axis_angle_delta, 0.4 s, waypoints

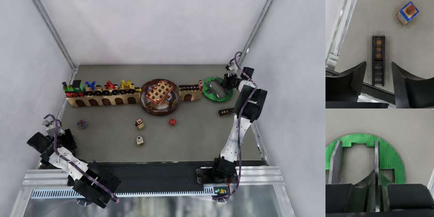R 568 -448 31, 76 36 -54, 42 -91 -2, 7. L 153 433 63, 67 23 -71, 33 -94 1, 52. Camera -184 -23 902, 54 -2 -84, -2 -100 2

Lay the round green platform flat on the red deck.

right position: -5.5 -0.2 14.1; rotation: -0.24 0.35 -0.90 32.0; gripper: 0.0
left rotation: 0.91 0.21 0.35 0.3
